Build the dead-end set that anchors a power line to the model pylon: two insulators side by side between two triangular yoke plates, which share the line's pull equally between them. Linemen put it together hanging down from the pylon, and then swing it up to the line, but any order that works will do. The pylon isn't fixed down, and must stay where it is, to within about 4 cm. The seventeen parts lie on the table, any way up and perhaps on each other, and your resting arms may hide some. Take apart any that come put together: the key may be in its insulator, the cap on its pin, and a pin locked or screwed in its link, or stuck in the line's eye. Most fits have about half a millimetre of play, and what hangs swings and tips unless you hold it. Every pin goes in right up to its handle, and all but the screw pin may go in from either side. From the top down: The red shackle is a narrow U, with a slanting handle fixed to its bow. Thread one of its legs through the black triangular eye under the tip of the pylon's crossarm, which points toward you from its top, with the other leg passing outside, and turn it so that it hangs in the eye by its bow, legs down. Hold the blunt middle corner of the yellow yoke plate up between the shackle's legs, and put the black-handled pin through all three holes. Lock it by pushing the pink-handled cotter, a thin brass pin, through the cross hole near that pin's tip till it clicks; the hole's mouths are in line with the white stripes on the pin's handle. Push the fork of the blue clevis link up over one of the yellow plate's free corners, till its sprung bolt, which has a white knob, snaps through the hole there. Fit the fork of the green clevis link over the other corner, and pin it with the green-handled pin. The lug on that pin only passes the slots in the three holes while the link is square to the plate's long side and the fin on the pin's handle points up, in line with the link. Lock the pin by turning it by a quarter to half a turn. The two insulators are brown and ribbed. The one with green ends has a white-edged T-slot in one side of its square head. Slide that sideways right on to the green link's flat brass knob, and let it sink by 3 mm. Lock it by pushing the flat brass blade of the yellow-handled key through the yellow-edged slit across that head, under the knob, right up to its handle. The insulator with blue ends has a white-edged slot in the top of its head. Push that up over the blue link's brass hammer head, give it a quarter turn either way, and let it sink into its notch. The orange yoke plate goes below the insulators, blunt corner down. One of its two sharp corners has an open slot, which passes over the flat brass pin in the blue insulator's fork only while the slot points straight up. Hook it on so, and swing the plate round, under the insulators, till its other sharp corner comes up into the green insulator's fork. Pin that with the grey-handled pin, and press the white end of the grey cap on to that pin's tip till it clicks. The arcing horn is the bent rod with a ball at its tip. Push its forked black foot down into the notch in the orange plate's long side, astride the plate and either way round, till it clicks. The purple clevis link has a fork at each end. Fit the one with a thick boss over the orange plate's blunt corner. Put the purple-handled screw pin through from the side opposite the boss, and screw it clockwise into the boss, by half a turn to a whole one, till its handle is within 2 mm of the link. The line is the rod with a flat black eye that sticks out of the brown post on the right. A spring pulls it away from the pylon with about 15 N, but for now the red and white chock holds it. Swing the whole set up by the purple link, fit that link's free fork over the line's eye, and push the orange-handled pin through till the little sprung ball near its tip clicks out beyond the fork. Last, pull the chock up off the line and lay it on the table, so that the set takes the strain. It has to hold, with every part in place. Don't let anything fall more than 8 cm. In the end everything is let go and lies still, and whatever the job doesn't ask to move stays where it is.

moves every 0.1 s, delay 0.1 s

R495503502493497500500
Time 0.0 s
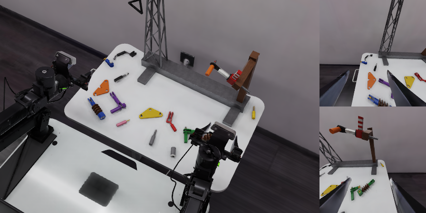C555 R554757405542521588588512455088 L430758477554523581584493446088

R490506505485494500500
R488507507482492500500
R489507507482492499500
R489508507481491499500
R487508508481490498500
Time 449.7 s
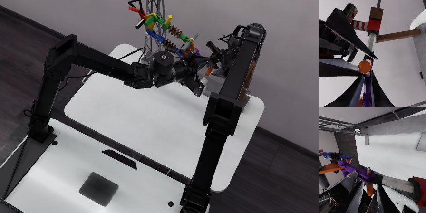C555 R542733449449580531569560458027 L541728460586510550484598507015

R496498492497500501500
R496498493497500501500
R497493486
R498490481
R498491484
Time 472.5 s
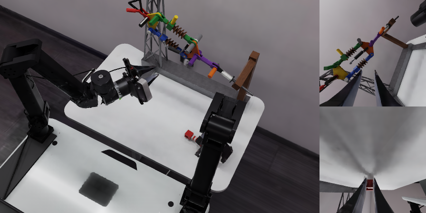C555 R535803422462588530438500422014 L498732452586493551528589465029

R496505495
R497503494
R497502494
R498502495
R498502495
R498502495
R498502495
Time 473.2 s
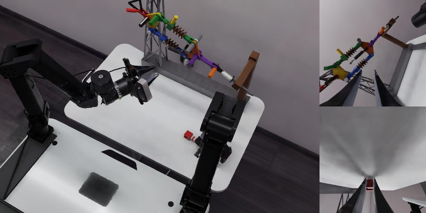C555 R534804422462588530438499422014 L498732452586493551528589465029

R498502496
R499501498
hold
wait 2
R500500500500500501520
R500500500500500501520
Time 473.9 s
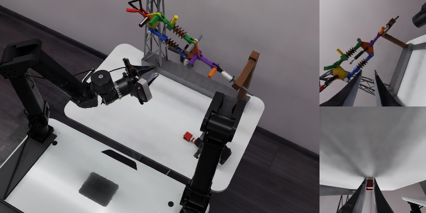C555 R534804421461588528438497422015 L498732452586493551528589465029

R500500500501500500516
hold
hold
hold
hold
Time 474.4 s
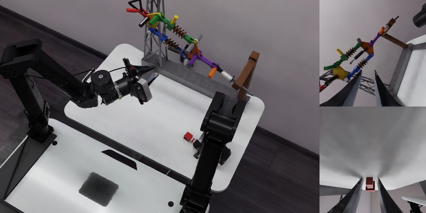C555 R534804421460587529437497422032 L498732452586493551528589465029

R503486498
R506473496
R508465494
R507465492
R503471492
R501475494
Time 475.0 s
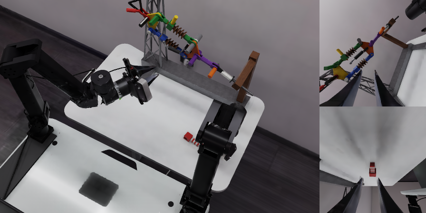C555 R537792420462587530437499423032 L498732452586493551528589465029

R500478495
R501477496
R500486497
R499494499
R498499499
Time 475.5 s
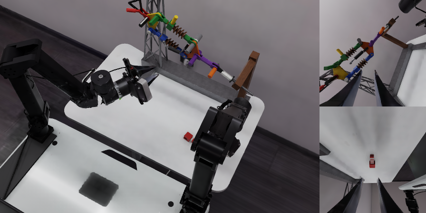C555 R538783418462588529437498422032 L498732452586493551528589465029

hold
hold
hold
L511496503499495500500
L522492506498491500500
L531491506497486500500
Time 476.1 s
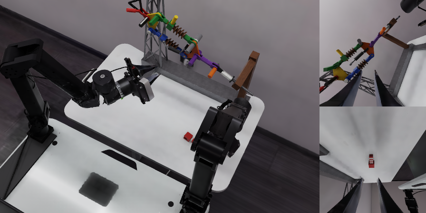C555 R538783418461587529437497422032 L501731452584493553529589465029

L533492506497483501500
L525495504498486501500
L521497502498486502500
L520498500498486502500
L519498498498487502500
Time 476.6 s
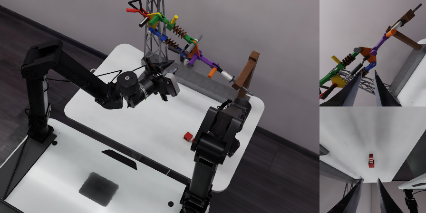C555 R537783418461587529437497422032 L514727454571495570537588470029

L512500499498490502500
L509501498498491501500
L508501496498492501500
L508502495499493501500
L507501496499494501500
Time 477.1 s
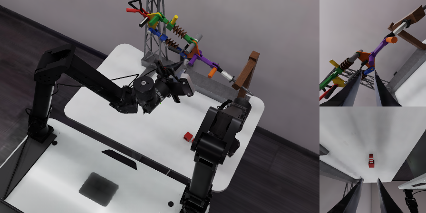C555 R537783418461587529437497422032 L521727452559497581540587473029

L506501497499494501500
L506500496499494501500
L506501496499494501500
L504501497499496501500
L501501498
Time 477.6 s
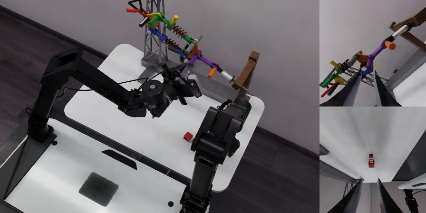C555 R537783418461587529437497422032 L523727451553498585542587475029

hold
hold
hold
hold
hold
hold
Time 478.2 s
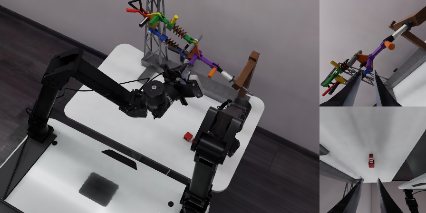C555 R537783418461587529437497422032 L523727450552499585542587475029

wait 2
L504499506500499502500
L507498510500498504500
L506499511500499504500
L505501510
L506501508
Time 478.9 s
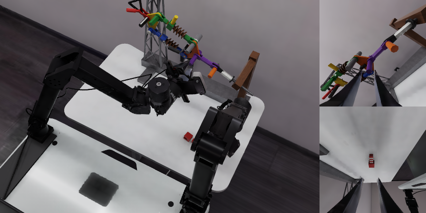C555 R537783418461587529437497422032 L525726453550501587539589476029

L506500507
L506500508
L506500507
L506500507
L504500505
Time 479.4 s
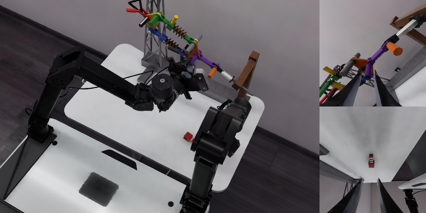C555 R537783418461587529437497422032 L527726457550501587539589476029

L502499503
hold
hold
hold
L501499500501500500470
L501499500501500500470
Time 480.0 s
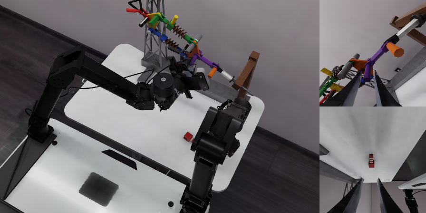C555 R537783418461587529437497422032 L528727457551501586539589476016

L501499500500500500483
L500500500500500500486
L500500500500500500486
L500500500500500500486
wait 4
L500500500509500513490
L500500500517500527490
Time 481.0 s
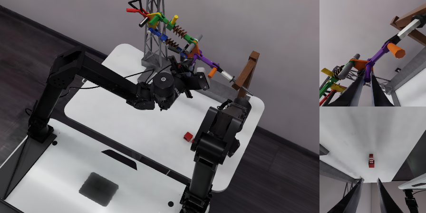C555 R537783418461587529437497422032 L528726457550501586536591478014

L500501500523500536490
L500501500524499539490
L500501500516499526490
L500501500507500512490
L500501500502500504490
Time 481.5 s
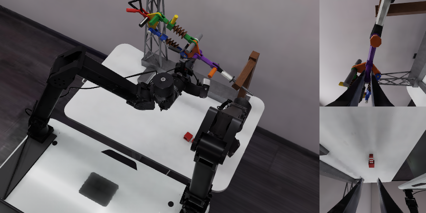C555 R537783418461587529437497422032 L528726458550499586496600503014

hold
hold
L500501500501500502516
L500501499501500501516
L500501499500500501513
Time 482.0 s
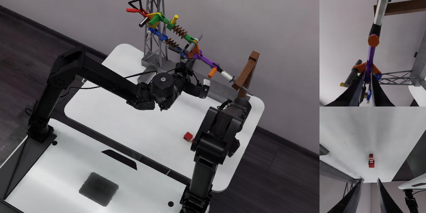C555 R537783418461587529437497422032 L528726458551499586493600505022

L499500500
hold
hold
hold
L493499490
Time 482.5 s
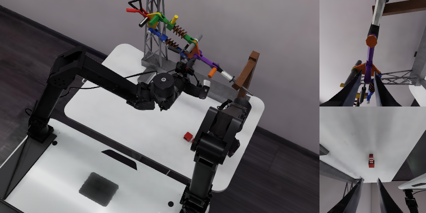C555 R537783418461587529437497422032 L528726458551500586492600505028

L488500481
L486498478
L490495489
L491496493
L491497493
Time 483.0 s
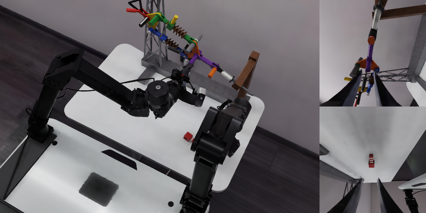C555 R537783418461587529437497422032 L524727451551500586492600505028

L492498491
L493497492
L493497494
L493497495
L494497495
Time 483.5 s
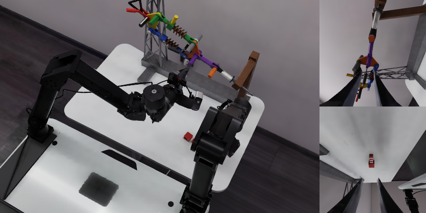C555 R537783418461587529437497422032 L522727447551500586492600505029

L494498495
L495498496
L497498499
L498497501
L498497501
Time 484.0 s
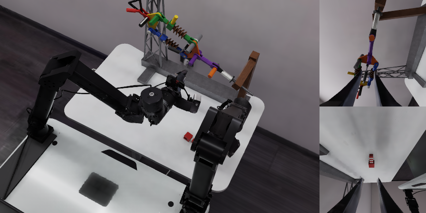C555 R537783418461587529437498422032 L520727445551500586492600505029

L498497501
L498497501
L499498501
hold
hold
hold
